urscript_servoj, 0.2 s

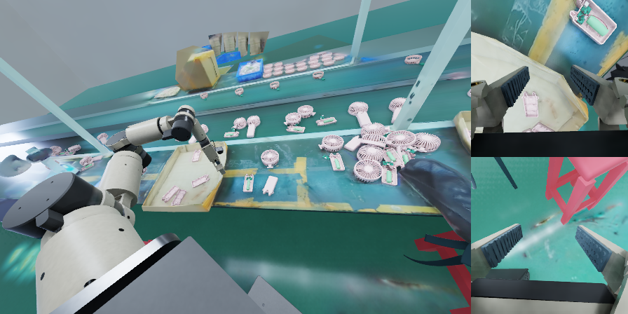R joints 119 -88 69 83 -10 -60 -154, 504 -444 -144, 52 -3 -85, -4 -100 1, 76. L joints -22 32 -2 -106 -88 88 -20, 486 510 93, 5 -2 -100, -47 -88 -1, 59. Base. Head 41 52. Camera 247 33 642, 42 58 -70, 61 -75 -26
servoj([2.0808, -1.5398, 1.2115, 1.4567, -0.1785, -1.0507, -2.6833]) # right
rq_move(0) # right
servoj([-0.3797, 0.5627, -0.0264, -1.8484, -1.5372, 1.5314, -0.3549]) # left
rq_move(56) # left
set_base([0.000, 0.000, 0.0000])
set_head([0.7187, 0.9009])

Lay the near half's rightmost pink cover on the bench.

servoj([-0.3268, 0.3810, -0.0156, -1.8966, -1.5223, 1.4997, -0.1605]) # left
rq_move(55) # left
set_base([0.000, 0.000, 0.0004])
set_head([0.7175, 0.8993])
